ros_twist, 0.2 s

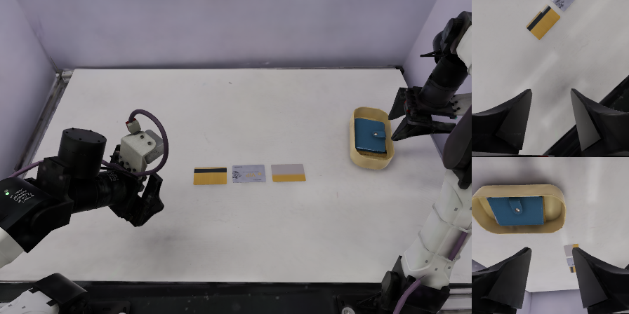R 372 -390 142, -2 2 -100, -98 20 2, 60. L 197 162 151, 54 -53 -66, -70 -71 0, 60. Camera -123 2 705, 59 -2 -80, -3 -100 0

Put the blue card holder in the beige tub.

right_twist: {linear: {x: -0.001, y: 0.000, z: 0.002}, angular: {x: 0.00, y: 0.00, z: 0.00}}
right_gripper: {position: 0.060}
left_twist: {linear: {x: 0.000, y: 0.000, z: 0.000}, angular: {x: 0.00, y: -0.01, z: -0.01}}
left_gripper: {position: 0.060}
